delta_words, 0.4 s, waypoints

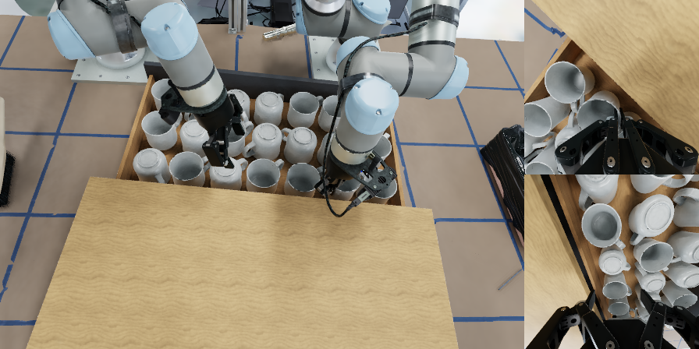R -15 626 414, 32 94 -7, 24 -1 97, 87. L 212 695 363, 5 100 3, -76 6 -64, 8. Camera 795, 6 87 49, 100 -7 0

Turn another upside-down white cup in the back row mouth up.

R left 4 down 6 near 1 tipaway 0 open 1 L down 8 away 1 tipaway 0 close 8
